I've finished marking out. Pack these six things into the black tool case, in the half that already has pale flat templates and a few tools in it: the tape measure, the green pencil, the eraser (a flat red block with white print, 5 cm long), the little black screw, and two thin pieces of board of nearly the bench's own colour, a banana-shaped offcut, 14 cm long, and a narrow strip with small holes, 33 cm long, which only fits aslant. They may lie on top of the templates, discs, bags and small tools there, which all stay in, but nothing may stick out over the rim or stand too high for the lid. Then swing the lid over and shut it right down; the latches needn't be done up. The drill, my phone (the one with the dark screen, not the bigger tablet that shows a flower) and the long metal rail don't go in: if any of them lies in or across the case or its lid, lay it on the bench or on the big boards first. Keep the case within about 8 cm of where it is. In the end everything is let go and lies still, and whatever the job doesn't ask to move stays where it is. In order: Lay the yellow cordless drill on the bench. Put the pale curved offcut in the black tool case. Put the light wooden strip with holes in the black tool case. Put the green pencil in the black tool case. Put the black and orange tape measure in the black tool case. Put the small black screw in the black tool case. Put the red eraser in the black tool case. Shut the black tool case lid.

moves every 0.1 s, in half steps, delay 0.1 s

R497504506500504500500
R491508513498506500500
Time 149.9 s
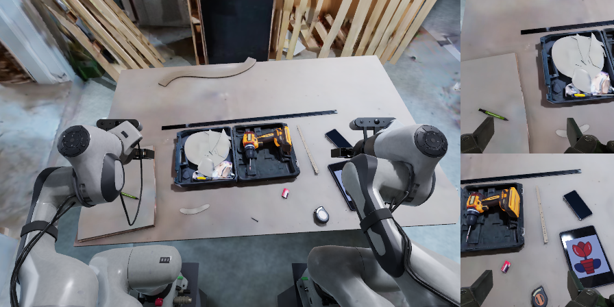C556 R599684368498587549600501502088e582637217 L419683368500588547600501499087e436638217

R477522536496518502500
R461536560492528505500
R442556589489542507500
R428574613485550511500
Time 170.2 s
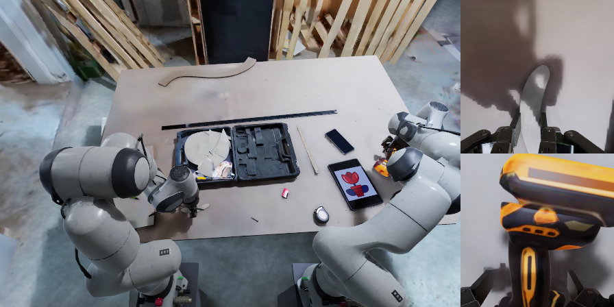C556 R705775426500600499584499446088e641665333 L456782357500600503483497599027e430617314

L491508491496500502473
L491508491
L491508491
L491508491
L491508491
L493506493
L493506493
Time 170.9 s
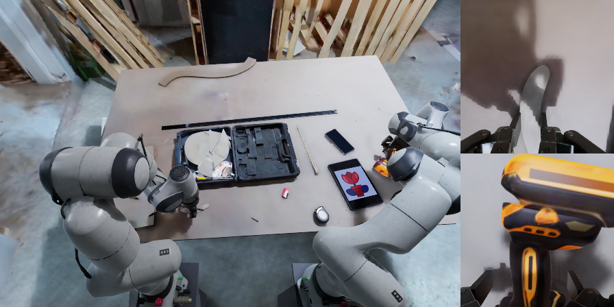C556 R704775426500600500584500446088e641665333 L455782357500600503483497599027e430617314

L495506494
L495506494
L495506494
L495506494
L495506494
L495506494
R500492500 L495498494
R500484500 L495490494
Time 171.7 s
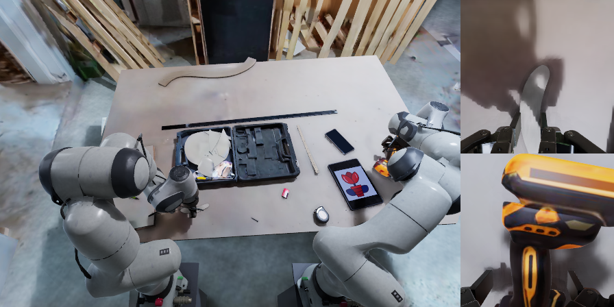C556 R704775426500600500584500446088e641664333 L455782357500600503483497599027e430617314

R498454500 L498460500
R496428500 L501430508
R474394502496498500500 L505402538502516502490e619456343
R454372504496496500500 L499378562506530505490e636458328
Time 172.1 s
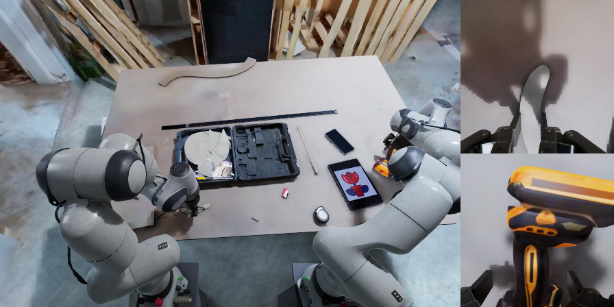C556 R704767427501600500584500446088e639660332 L458779357503600498482503598027e431615309

R411390510496484500493 L503380600509554507490e605468374
R377418515496476500493 L516388635511574507490e560480429
R347466515496470500488 L535406672512586505490
R335500516496468500494 L548434686508586499490
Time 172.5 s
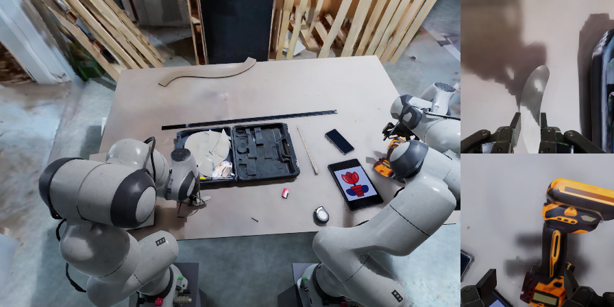C556 R690751430499600500589500455080e633649330 L458766371498600499511501599027e436613302

R335520518498468498489 L556464686502584496490e402546623
R341526520500468498494 L562488681495584490490e391564652
R345524522500466496489 L570502683493584487490
R349518523500466496495 L570506685491582485490
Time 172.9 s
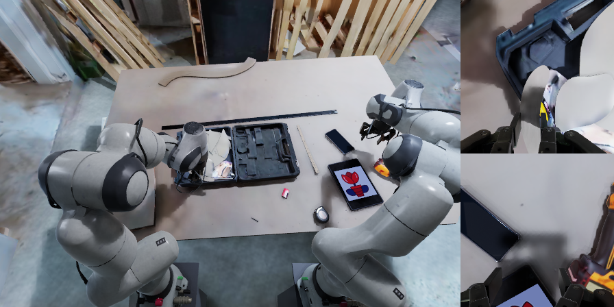C556 R666754434498600499595502469070e626642331 L462759392494600502547501588027e430616311

R352514525502466496489 L570506685493582489490
R354512529501466494494 L572502684495584492490
R356514531501466494489 L576500678495586494490
R358514532501466492494 L575500674496586496490
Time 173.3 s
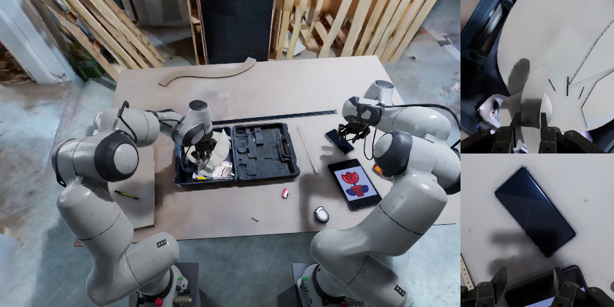C556 R637758438496600498599504487059e618639333 L469759420498600500582502557027e420630332

R360516534503466492490 L567510651498578496490e531606604
R361520536503464492494 L560522631498568496490e540600589
R375530535503466492490 L549538600500548496490
R389540536503468492495 L543546579500532498490
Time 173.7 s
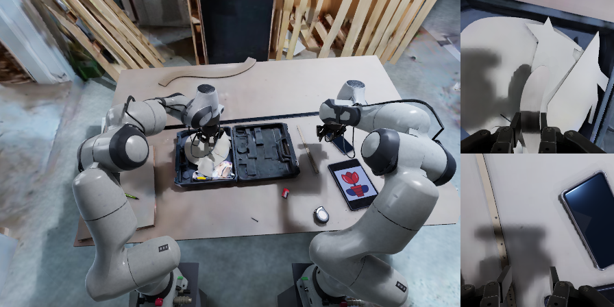C556 R612761441497600498600503505048e611639336 L475761439499600498596502527027e421643345

R423554533503476494495 L535548555500520498490
R451566532504486496500 L529544538500514498490
R481570530504492496500 L526536526502510498490
R501568530504496496500 L524526520502508498490
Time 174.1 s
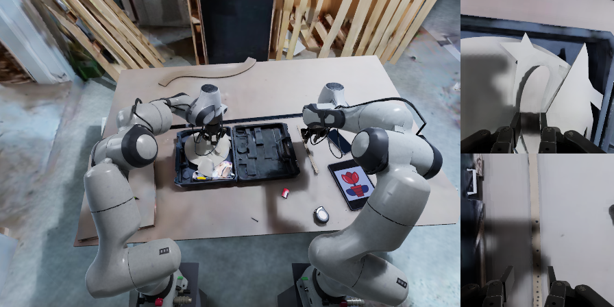C556 R599767442497600497599503515043e607640339 L476768444499600497597501522027e423651350

R511558529503498494500 L526516518504508500490
R513548531503500494500 L526508518504508500490
R513534531503500492500 L525508516504508500490
R511526533503500492500 L525508514504508498490
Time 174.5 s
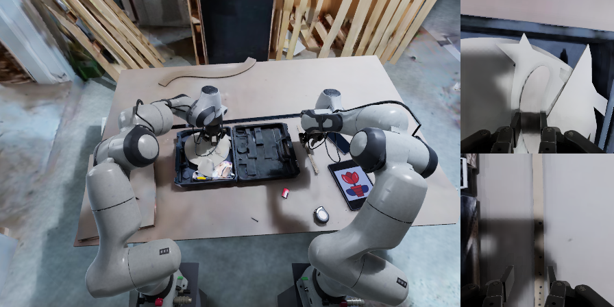C556 R599773441497600497599504515043e608643341 L476769444499600497598502522027e423652351

R511518533505500492500 L525508514504508498490
R511514535505500494500 L525508514504508498490
R511514533505500494500 L525508514504508498490
R511514531503500494500 L525508514504508498490
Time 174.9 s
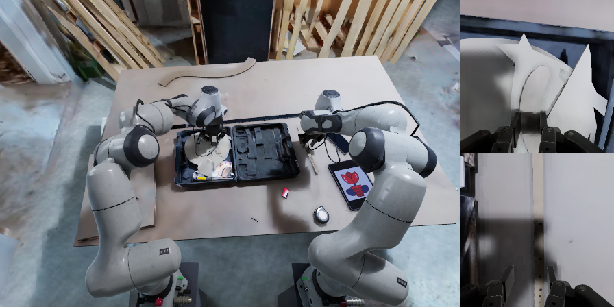C556 R599774442497600498599503515043e608644342 L476769444499600497598502522027e424653351

R511514531503500494500 L525508514504508498490
R511514531503500494500 L525508512504508498490
R511514531503500494500 L523508510502506498490
R511514531503500494500 L517508507
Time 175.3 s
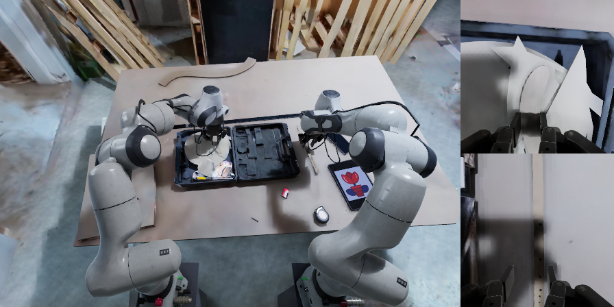C556 R599774442497600498599503515043e608644342 L478770445498600498598502519027e425653351

R511514531503500494500 L512508505
R509514529503502494500 L508508501
R506510524 L506506501
R503506516 L506506501
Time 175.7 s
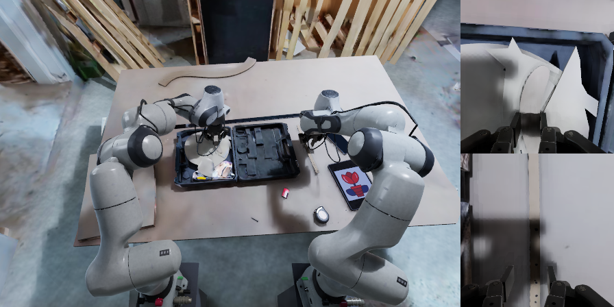C556 R600776444499600499599501516043e608645343 L478770446498600499598502518027e426653352

R503500510 L506506501
R505496508 L506506501
R505494508 L506506501
R503496506 L506506501
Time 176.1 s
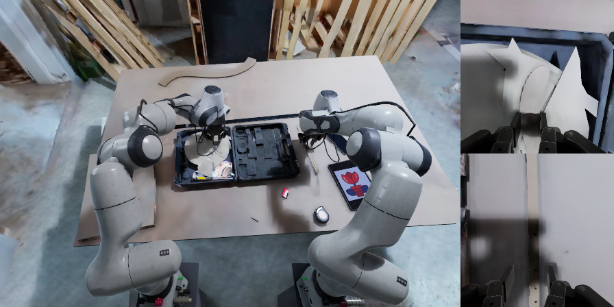C556 R600776445500600499599501516043e607647344 L478770446498600499598502518027e426653352

R502498502 L506506501
L506506501
L506506501
R502502500 L506506501500500496518
R502506500 L506506501500500496518
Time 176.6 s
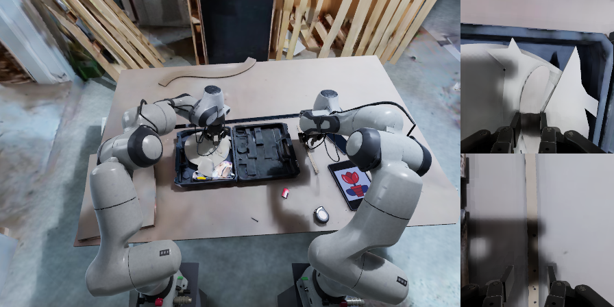C556 R600776445500600499599500515043e607647344 L478770446498600499598502518027e426653352

R502512498 L506506501500500496518
R502516498 L506504501500500498511
R502518496 L506500499
R502518496 L506500499
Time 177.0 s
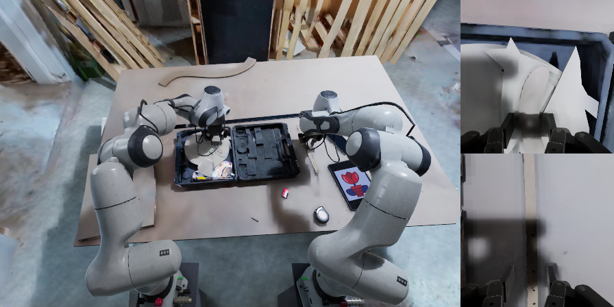C556 R601778445500600499599500515043e607647345 L479770446499600498598501518045e426654352

R502518496 L506500499
R502512496 L504500500
R502510496 L504500500
R502510496 L504500500
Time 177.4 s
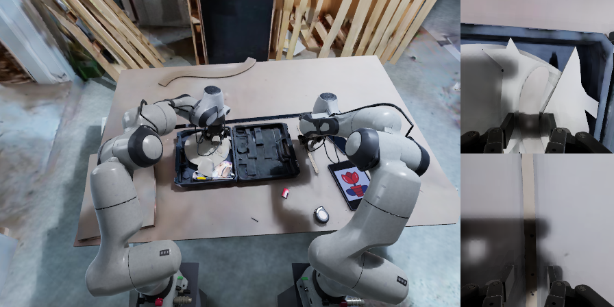C556 R601780445500600499599500515043e608648345 L479770446499600498598501518045e426654352

R502510496 L504500500
R501510494 L504500500
R499510494 L504500500
R499508494 L504500500
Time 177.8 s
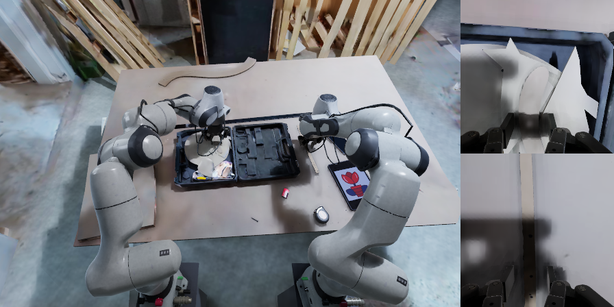C556 R601782445500600499599500515043e608649346 L479770446499600498598501518045e426654352

R499508494 L504500500
R499508494
R499508494
R499512494
R499514494
R499516494
R499518492
R499522492
R499524492
R500500500 L500500500
